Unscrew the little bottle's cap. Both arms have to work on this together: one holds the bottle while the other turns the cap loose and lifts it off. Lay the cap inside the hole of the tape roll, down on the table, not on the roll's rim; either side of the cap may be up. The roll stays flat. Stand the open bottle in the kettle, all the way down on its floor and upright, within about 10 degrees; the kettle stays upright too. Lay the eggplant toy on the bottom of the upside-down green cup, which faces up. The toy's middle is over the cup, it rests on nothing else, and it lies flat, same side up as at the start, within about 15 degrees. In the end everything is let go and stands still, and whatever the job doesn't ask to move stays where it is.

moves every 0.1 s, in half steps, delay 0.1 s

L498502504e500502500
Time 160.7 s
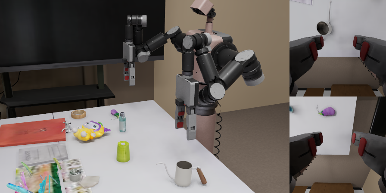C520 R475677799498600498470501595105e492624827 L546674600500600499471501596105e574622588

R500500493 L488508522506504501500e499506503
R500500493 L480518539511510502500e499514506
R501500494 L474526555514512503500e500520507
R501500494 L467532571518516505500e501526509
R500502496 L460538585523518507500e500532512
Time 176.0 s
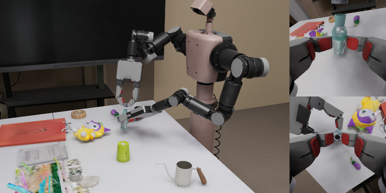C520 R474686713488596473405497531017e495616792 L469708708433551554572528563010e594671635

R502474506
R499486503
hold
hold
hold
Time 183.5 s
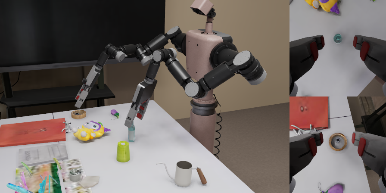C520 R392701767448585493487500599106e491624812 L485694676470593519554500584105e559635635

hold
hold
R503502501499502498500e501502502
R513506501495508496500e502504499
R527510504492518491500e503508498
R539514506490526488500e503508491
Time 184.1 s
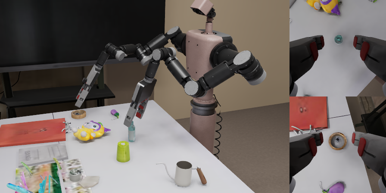C520 R393701768449586494492502600106e491625812 L485694676470594518553501584106e559633635

R550516504486532485500e505510490
R560520509484540482500e507512488
R570520510484544479500e506512484
R579520509485548476500e507512481
R584520508485550476500e509512480
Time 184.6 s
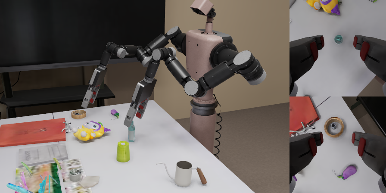C520 R410706771463593498530514594106e493628810 L485694676470594518553501584106e559633635

R587518510488550477500e510514482
R590516511491550475500e510514482
R589512509492550477500e509512480
R587510510496546479500e512516485
R579508511497540481500e510514486
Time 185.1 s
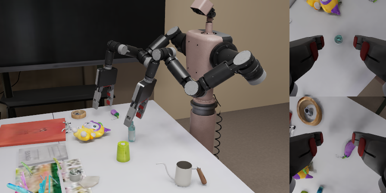C520 R433711775484599502573510568106e495631805 L485694676470594518553501584106e559633635

R570504510498536482500e509512487
R558502508499530487500e508510490
R541502505501522490500e506508494
R525502503500512493500e502502496
R511500502e502504499
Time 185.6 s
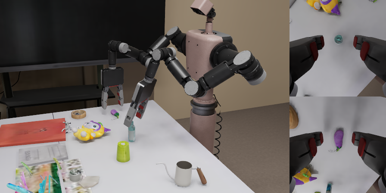C520 R449712777498600504590500544106e497634802 L485694676470594518553501584106e559633635

hold
hold
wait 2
R497512499501500502479 L499504503500500500484
R496524500501500502479 L496510505500500500484
R500518500 L498508504
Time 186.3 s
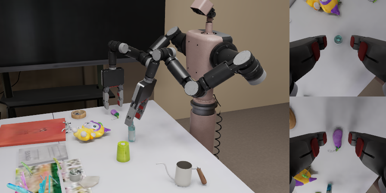C520 R449713777498600504590500544081e498634802 L484694677470593519554500584088e559633635

R500518500500500500486 L499506503500500500484e495490477
R498524501500500500480 L498506504500500500483e494488473
R498528501500500500506 L498506497497500499507
R500520500 L497504499
R501520502 L497506502500500500485
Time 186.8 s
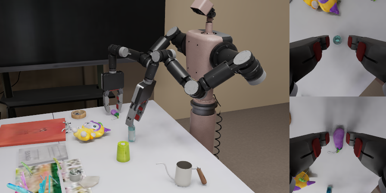C520 R449719776498600503590500544062e499637802 L484696678470594518554500584071e558632632

R500522500 L496508505500500500484
R501518502 L498508504e499496487
R501512502 L497510502500500500496e499496487
R500512500 L494514499500500500491
R500506500500500500469 L498508501500500500475
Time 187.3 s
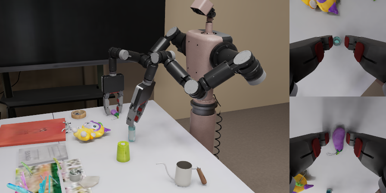C520 R449723776498600503590501544065e500639803 L483698680470594519554500584045e558631631

R500502500500500500468 L500502500500500500479
R500500500500500500505
hold
L500500500500500500505
R500500500500500500506
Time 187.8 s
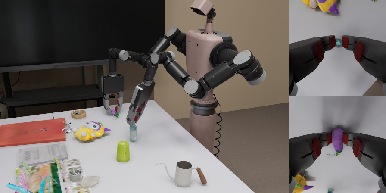C520 R449723776498600503590500544032e500639803 L483699680470593519554500584020e558632631

hold
hold
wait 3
R500488500 L500492500
R500476500 L500482500
R500480500 L499486498
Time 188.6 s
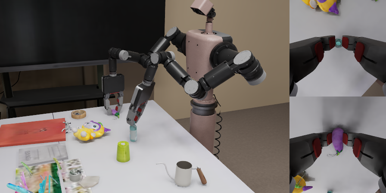C520 R449722777498600504590500544033e500639803 L483698679470594519554500584021e558631631

R500480500 L499484498
R500474500 L500478500
R497472499 L498474501
R499472498 L498474501
R500482500 L498486501e496484491
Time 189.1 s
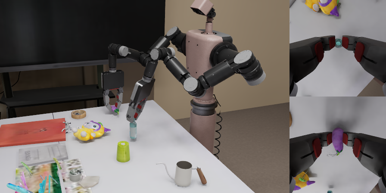C520 R449716777498600504590500544033e498636802 L483693679470594519554500584021e557628631

R500496500 L500496500e498492489
L500500496
hold
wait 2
L502500489500498500500e501502494
L512500456501494494500e503504475
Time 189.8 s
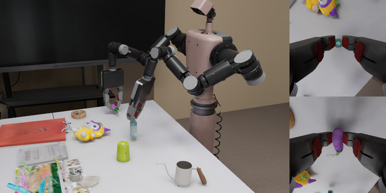C520 R449714777498600504590500544033e498635802 L483692679471594519554500584021e557626629

L525500413504490488500e508504450
L537494376506486487500e515506426
L546482349509482487500e524506408
L557466330510482489500e535502399
L568450316508482495500e545496393
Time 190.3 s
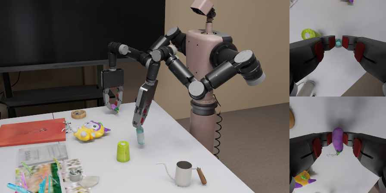C520 R449714777498600504590500544033e498635802 L493690650479595521543490590021e561627613

L577438313504482500500e557490392
L585430315500484504500e566484399
L592426325497486509500e571480407
L594428340493488512500e572480420
L591434361489490512500e568478435
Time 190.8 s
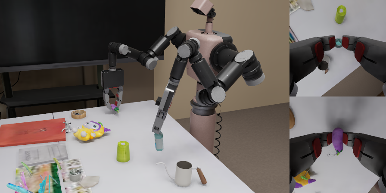C520 R449714777498600504590500544033e498635802 L516673602474595519531490594021e576624587

L580444387488490510500e560480449
L563458417489492509500e547484465
L538476452494496506500e529492482
L514490481e510496494
L502498496
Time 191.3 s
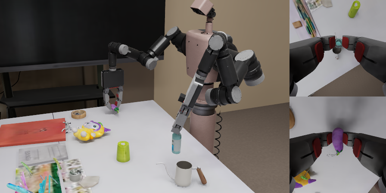C520 R449714777498600504590500544033e498635802 L533662580466594509526500597021e589620577

hold
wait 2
R505500490e501498494
R521504458500502500500e504498481
R543510423501504497500e511498465
R562512396501504497500e517496449
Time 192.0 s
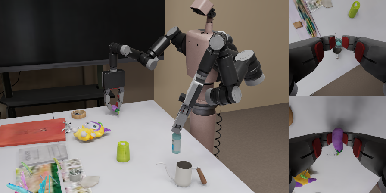C520 R452715771498600504591500542033e499635799 L533662580466594509526500597021e589620577

R576510382500506500500e523498443
R589506379500506500500e526496441
R591504387500504500500e529492441
R583500404500504500500e528492447
R570498427498504501500e523492459
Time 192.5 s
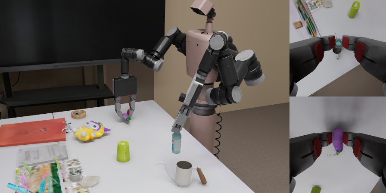C520 R472717742498600504593500536033e504634785 L533662580466594509526500597021e589620577

R543498456e514496477
R515500483e505496490
hold
hold
hold
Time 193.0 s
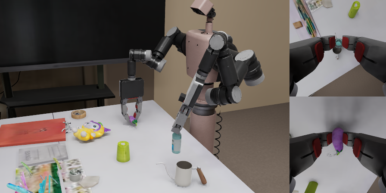C520 R481716733499600503594500535033e508633780 L533662580466594509526500597021e589621576

hold
R500502500 L508508497
R500506500 L516518495
R500508500 L518522495
R500508500 L518522495e534516486
R501506502e490494506 L514516496e535508485
R501506502e490492506 L513520494
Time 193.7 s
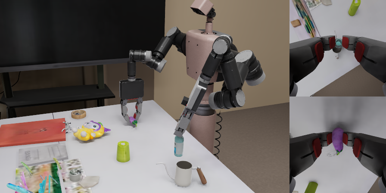C520 R481718733499600503594500535033e508634781 L536666579466593510526500596021e593624575

R497506502 L509524496
R499506498 L512528497
R500506500 L512526497
R500506500 L509526496
R500506500 L509526496e523520499
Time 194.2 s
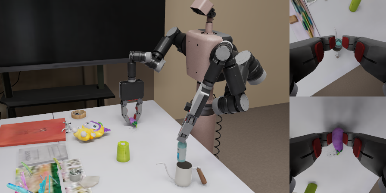C520 R481719733499600503594500535033e507633782 L539672578466593510526499596021e598630575

R500506500 L512528497e523520499
R500504500 L509520496
R500504500 L504520500
R500504500 L500526500
R500504500 L500530500
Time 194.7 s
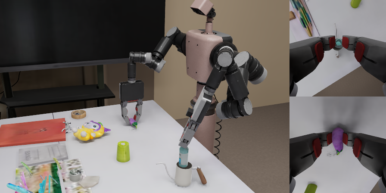C520 R481720733499600503594500535033e507634782 L541678577466594510526500597021e602635576

R500504500 L501530502
R501504502 L501528502
R500504500 L500528500
R498504501 L500528500
L503526501
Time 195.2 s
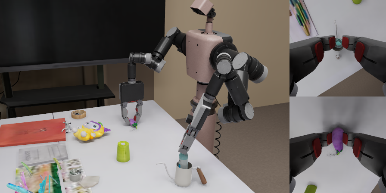C520 R481722733499600503594500535033e507634782 L541686577466594509526500597021e604640578

R500502500 L501528502
R502504499 L500528500
L500528500
R500502500 L501530502e501524516
R500502500 L503526501e499522517
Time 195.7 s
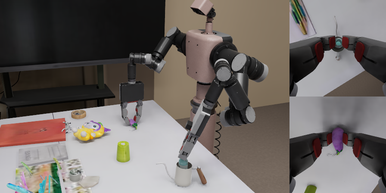C520 R481722733499600503594500535033e507635782 L541693577466594509526500597021e607645580

R500504500 L501518502
R500506500 L500516500
R500504500500500500520 L502510499500500500516
R501500497500500500520 L504504500500500500516
R501500497500500500519 L503500501500500500514
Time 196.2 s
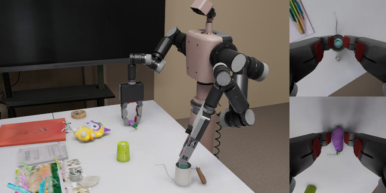C520 R481723733499600503594500535049e507635782 L541697577466594510526500597034e608648582

R501500497500500500514 L503500501500500500512
R502488499 L500490500
R498478501 L497480499
R497474502 L496476500e476488499
R498472501500500500505 L496476500e474488500
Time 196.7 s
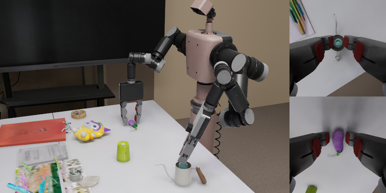C520 R480721734498600504594500535063e507634782 L542694577466594509526500596043e606647582

R498484501 L496484500
R500484500500500500540 L498486501500500500540
R500476500500500500540 L500480500500500500540
R499470498500500500515 L497476499500500500536
R500472500 L498476501500500500525
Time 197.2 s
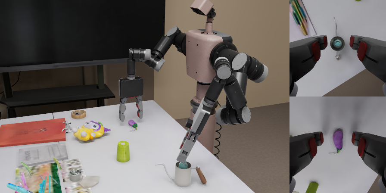C520 R480714734498600504594500535104e506631781 L541689577466593510526500596090e603645581

R499484498 L500486500500500500509
R499496498e492490505 L499496498
Re491494508
hold
hold
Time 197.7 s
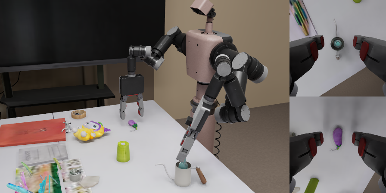C520 R481711733499600503593500536105e504628782 L541687577466594510526500596106e601643581

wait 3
R488492522500508500500e491502513
R459474576501526497500e474504545
R426452633501544497500e459504576
R413436665500554500500e456500595
R423434658499550503500e465496589
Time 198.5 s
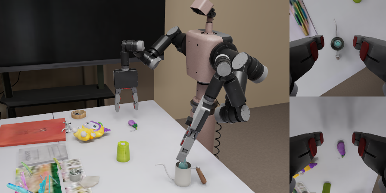C520 R471704753501600505599498512106e499629791 L541687577466594510526500596106e601643581

R451454610499534503500e478496562
R480480543499514503500e493498526
R497496507
hold
hold
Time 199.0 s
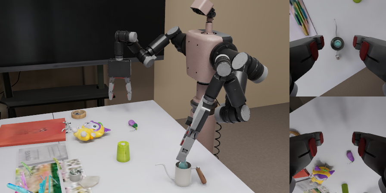C520 R462696772500600504600500492106e495628803 L541687577466594510526500596106e601642580

hold
L490490511501502502500e493496500
L465466542503506505500e477482498
L441438578506512510500e459464495
L432418605508518512500e447448496
L442408618505520508500e441434497
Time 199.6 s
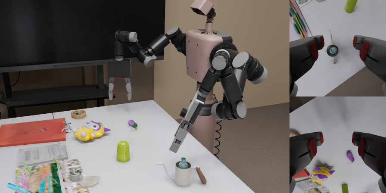C520 R462696772500600504600500492106e495628803 L533678589463592515532497595106e596637580

L463408616503520505500e442426499
L482420602499518503500e452428502
L495442577498514501500e466440503
L501466547498510501500e481464503
L501486516e492486503
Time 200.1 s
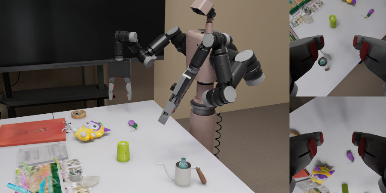C520 R462696772500600504600500492106e495628803 L526659614463590522545496589106e584621580

L499496503
hold
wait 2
L497502509502500499500e497502502
L483508537508506497500e489508509
L465516572517512496500e478516521
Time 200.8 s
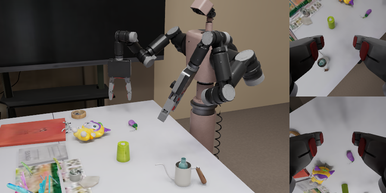C520 R462696772500600504600500492106e495628803 L525658618463590524547496588106e582621581

L452526602522514493500e468524532
L439536627525518494500e462530544
L429546645526520495500e458536553
L425558657525518494500e456538564
L422570664519518497500e458538575
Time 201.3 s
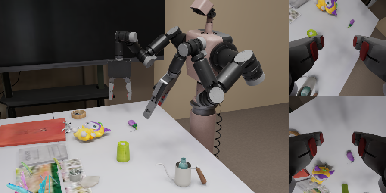C520 R462696772500600504600500492106e495628803 L508666649472583548559476577106e573627592

L424582667516520502500e460538583
L432594667510520505500e466538588
L441602664504520509500e471534592
L454602658499520513500e478528595
L465594649495522518500e484522593
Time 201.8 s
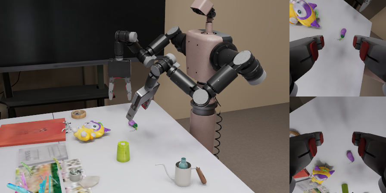C520 R462696772500600504600500492106e495628803 L488690693477577560573473562106e564636614

L473582639492524522500e490516587
L480566624493522523500e496512579
L488550607493520523500e500510567
L494536587494518520500e500504555
L496522564494514516500e501500542
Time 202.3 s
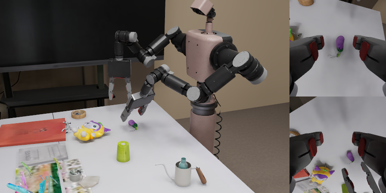C520 R462696772500600504600500492106e495628803 L481708725473575560588493547106e562640634

L498512537497508509500e500498526
L501504516e501500509
hold
hold
hold
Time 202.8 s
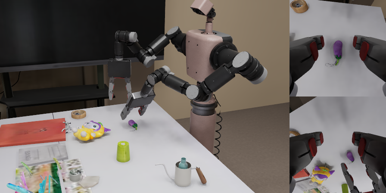C520 R462696772500600504600500492106e495628803 L481709733472574560590500543106e562640639

hold
L502512496500500500468
L504522495500500500468
L506526494
L505526497500500500493
L503528498500500500489
L502526499500500500507
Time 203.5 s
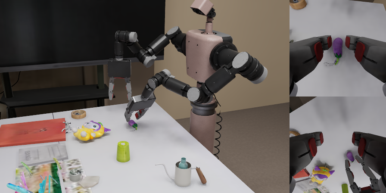C520 R462696772500600504600500492106e495628803 L482715732472574561590500543058e563643639

L501522497
L502514499
L500512500
L500514500
L500510500
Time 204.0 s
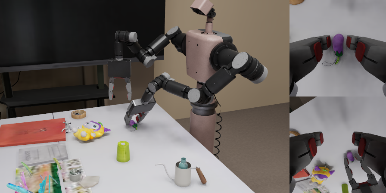C520 R462696772500600504600500492106e495628803 L482720731471574560590500543061e564644639

L500504500500500500472
L500502500500500500473
hold
hold
hold
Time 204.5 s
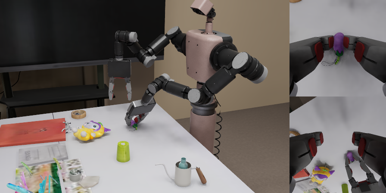C520 R462696772500600504600500492106e495628803 L482721731471575560590500543032e564644639

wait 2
L500488500
L500478500
L500472500
L500472500
L500472500
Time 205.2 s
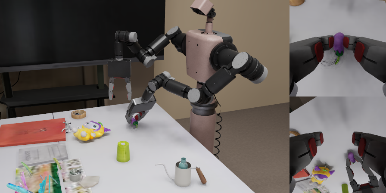C520 R462696772500600504600500492106e495628803 L483717731472574561591499543032e564644639

L500482500
L497492499
L499498498
hold
hold
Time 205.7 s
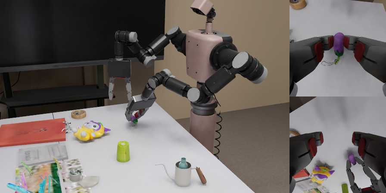C520 R462696772500600504600500492106e495628803 L482714731472574560591500542032e563643638

hold
L496498493499498498500e500498500
L485492469499492498500e502504492
L468484432499480498500e509516477
L453474397499470498500e516524469
L444468360499462498500e518526465
L435460325497452499500e522528460
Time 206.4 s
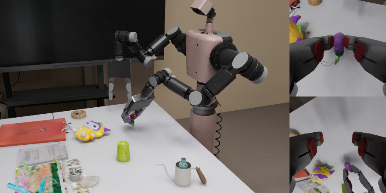C520 R462696772500600504600500492106e495628803 L474709714463576554582499557032e565646633

L438456293497442499500e525528458
L451452272498438501500e530528457
L469452263499436503500e531526459
L487454273500438504500e528522463
L504458303502446503500e525516469
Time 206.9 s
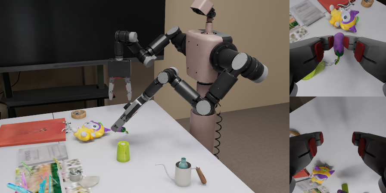C520 R462696772500600504600500492106e495628803 L462697656440576525539501592032e572653623

L513468347502458503500e518510476
L512480407499474503500e512506485
L507494467500490500500e504502495
L501498497
hold
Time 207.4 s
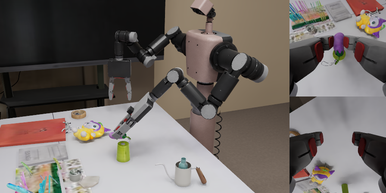C520 R462696772500600504600500492106e495628803 L464691628434575508513501599032e576655618

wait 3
L512504497
L521510496
L526514495
L521510496
L515516497
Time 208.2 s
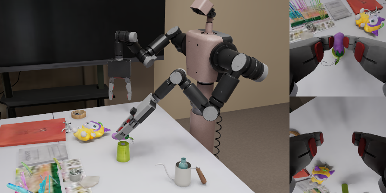C520 R462696772500600504600500492106e495628803 L468693629434575509513500599032e579658618

L512524500
L510526501
L507520500
L503514501
L502508499500500500520
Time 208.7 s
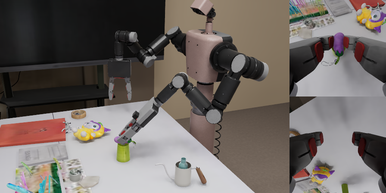C520 R462696772500600504600500492106e495628803 L470697628434575509513500599032e582661618

L502502499500500500520
L504500500500500500520
L504500500500500500513
L502490499500500500505
L497476499
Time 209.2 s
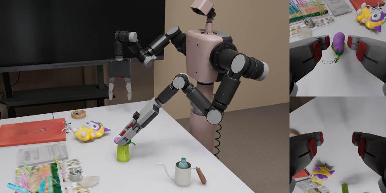C520 R462696772500600504600500492106e495628803 L471698628434575509513500599065e583662618

L496470500
L496470500
L496482500
L497482499500500500540
L500476500500500500540
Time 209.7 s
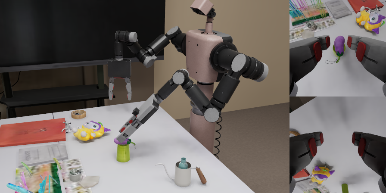C520 R462696772500600504600500492106e495628803 L471692628435575508513501599077e580659618

L500470500500500500518
L500470500
L497482499
L497494499
hold
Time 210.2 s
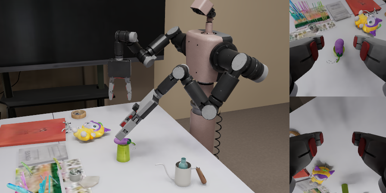C520 R462696772500600504600500492106e495628803 L471687627435575508513500599106e576656617

hold
hold
hold
hold
hold
